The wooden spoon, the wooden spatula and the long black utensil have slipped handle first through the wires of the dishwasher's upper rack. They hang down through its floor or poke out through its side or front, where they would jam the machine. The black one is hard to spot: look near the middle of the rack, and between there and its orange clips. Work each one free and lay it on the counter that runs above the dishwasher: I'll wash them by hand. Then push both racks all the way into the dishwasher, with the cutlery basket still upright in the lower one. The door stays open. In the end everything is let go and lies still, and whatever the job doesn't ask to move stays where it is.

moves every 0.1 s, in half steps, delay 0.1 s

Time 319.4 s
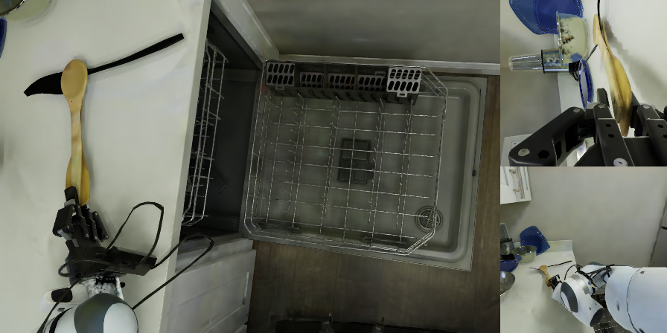C574 R362697261462517591504598483026e427623121

R501500497500500500525
R499500498500500500516
R501500497500500500507
hold
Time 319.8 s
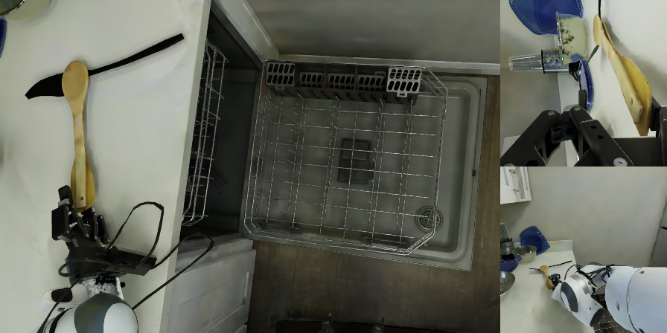C574 R362697261462517591504598483055e427623121

hold
hold
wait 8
R502500499503498495511
R502500499505498488511
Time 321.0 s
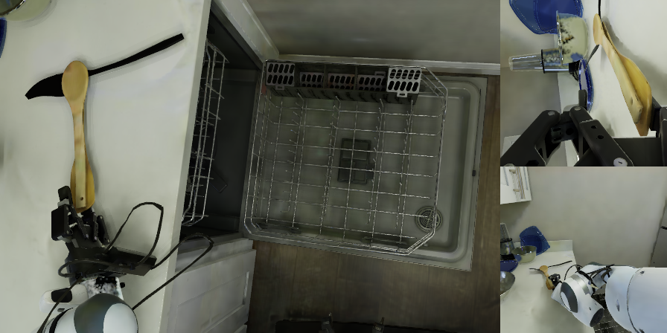C574 R362697261462517591504598483056e427623121

R504500501511496475509
R504500501514494466500
R504500501516492459500
R503498501517492457500
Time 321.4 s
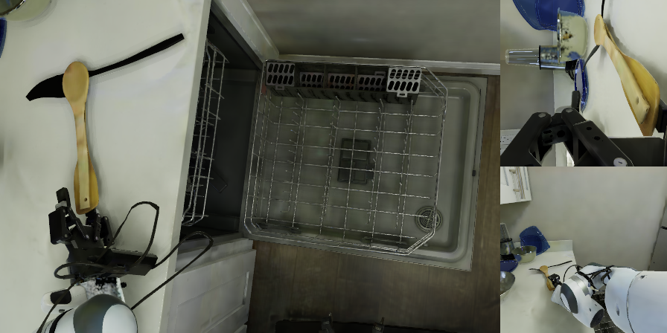C574 R362698261463517591515598487066e426624120

R501496502519490456500
R497496505519490454500
R497496503519490454514
R497496503519490454514
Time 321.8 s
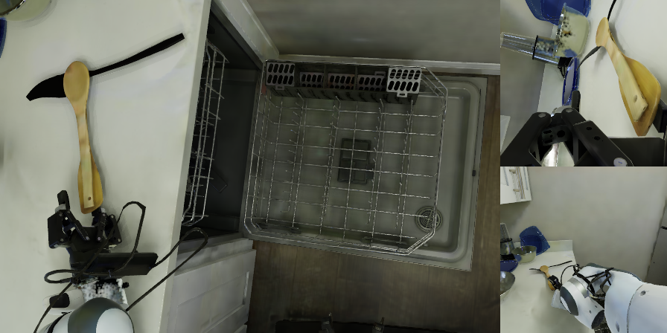C574 R363699260463518591535594496067e425629117

R501494502521488453511
R502496499521488453500
R506496498521490453500
R507496496519490454500
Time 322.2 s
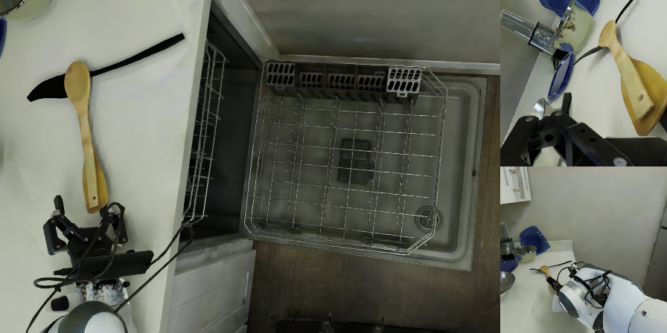C574 R364699260462517591554584507080e423634114

R507494496519490454500e495536477
R509494495519490454500
R512492492517492457509
R513492483517492461509
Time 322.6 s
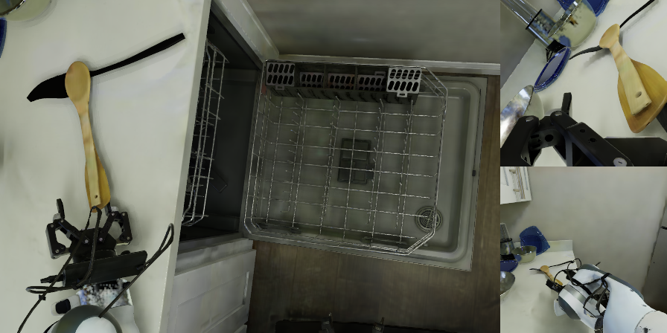C574 R365700260462518591568571514080e423637112

R515490470515492468507
R518488458512494473500
R519488450510494478500
R517486442511492482500
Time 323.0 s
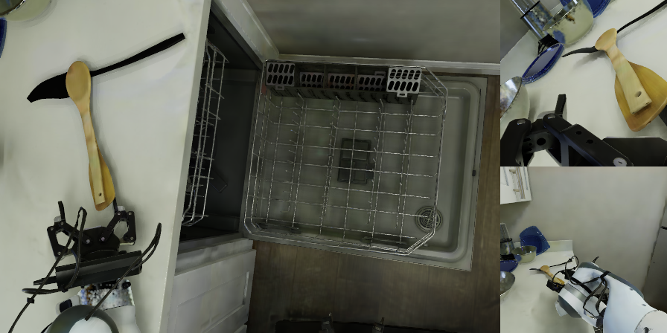C574 R367699260464521591578560518089e423637112

R513486435510492484500
R508486432511490488500
R508486426511490488500
R508484422510490486500e530512419
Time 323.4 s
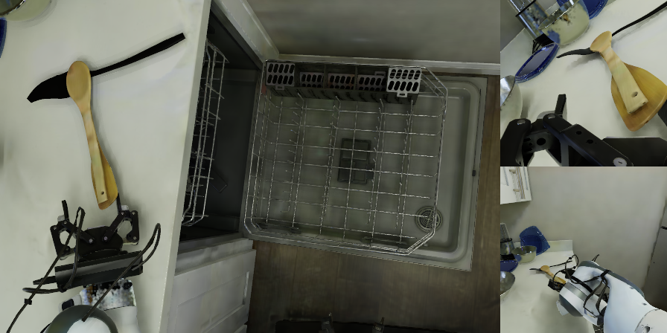C574 R370699260465522591581556517089e423637111

R511484417510490486500e533510414
R513482412510488484500
R514482407509488482500
R514482407509488482500
R514482407509488482500e539506407
R512482408509488482500e539506407
R512484408509488482500
R512484408509488482500
R512484406509488482500e539506407
R512484406509488482500e539506407
R510484406509488482500
R510484406509488482500
R510484406509488482500e539506407
R509484405509488482500e539506407
R509484405509488482500
R507486405509488482500
R500500500500500500500
hold
R501500502
R495502510
R495502510e499490515
R495502510e506464525
R495502510e516436537
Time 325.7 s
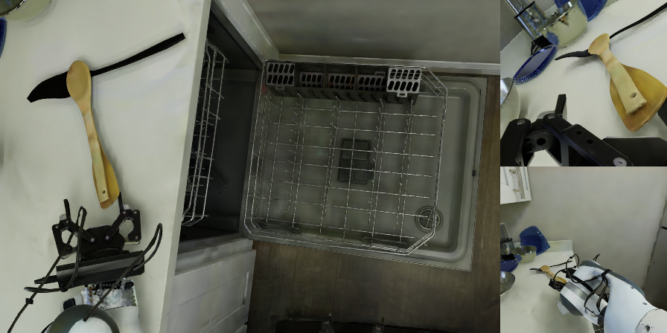C574 R371699261466522592582555517089e423637112

R497500509e525412551
R503496510e531400555
R506492506
R506490504495500504500
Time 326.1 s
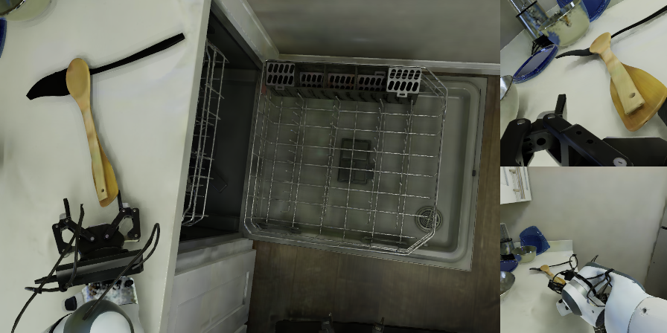C574 R370700262466520592583553519089e424632115

R500492500495500504500
R496496495
R494502494
R497504497
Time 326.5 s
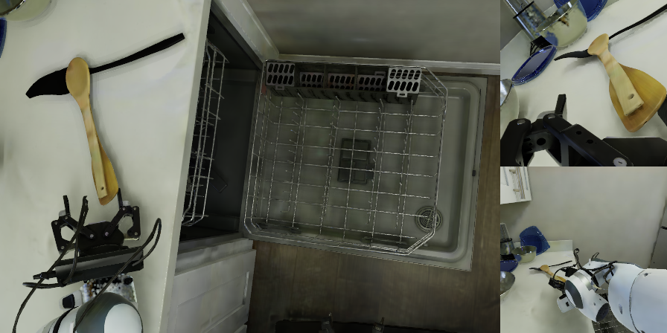C574 R371698262466523591582555517089e427623119

R498506501
R501504502
R501500504
R501500504
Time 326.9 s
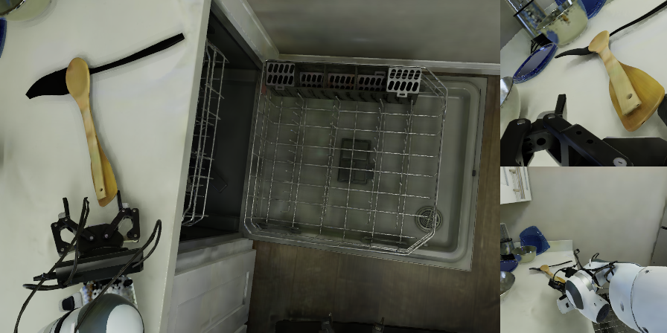C574 R370699261465523591581556517089e428622120

R499498504
R499498504
R499496504
R497494503
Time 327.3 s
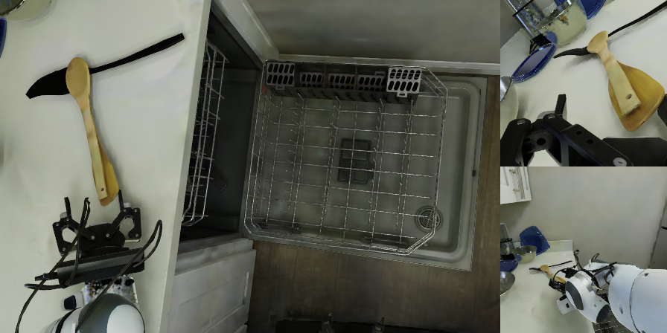C574 R371700262466523591582555517089e427623119

R496494501
R496494499
R495496497
R497498497
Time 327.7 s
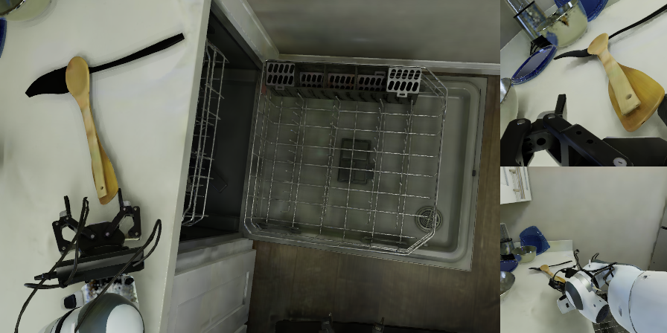C574 R371699262466522591582554518089e427624119

hold
hold
hold
hold
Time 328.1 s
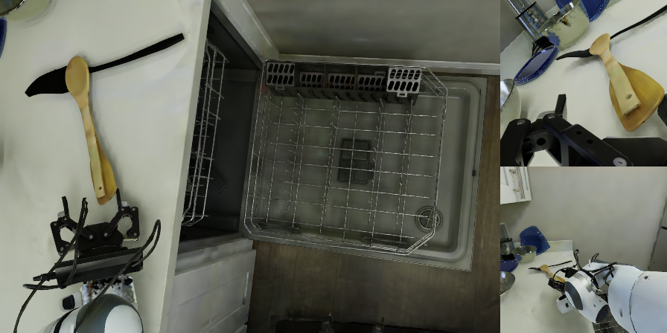C574 R370699262466521591581555518089e427624119

hold
R507502496501500496500
R511500490502498493500
R515500487503498489500
R518500484504496486500
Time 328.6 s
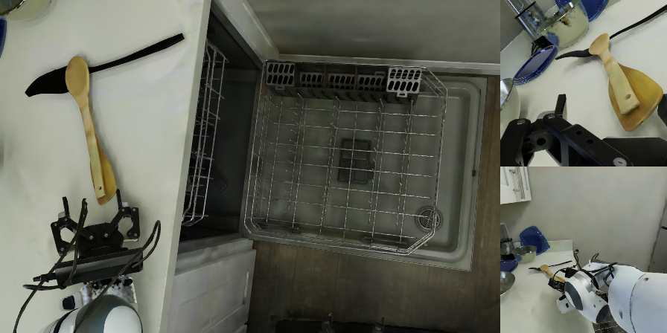C574 R370699262466522591582555518089e427625118

R522500482505496484500
R524500482505496484500
R521500487504496486500
R521500487505496484500
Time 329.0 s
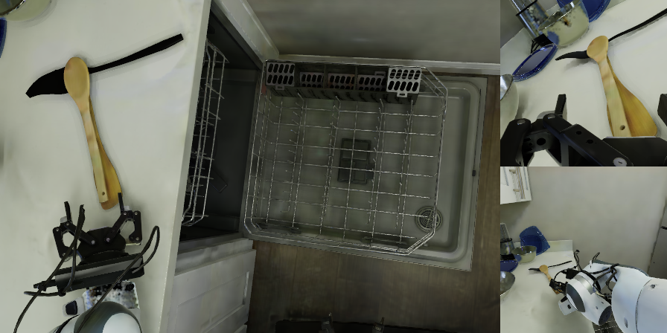C574 R372698260466521591584551519089e427625115

R523500486505496484500
R520500489503496484500
R521502487503496484500
R522502484505496484500
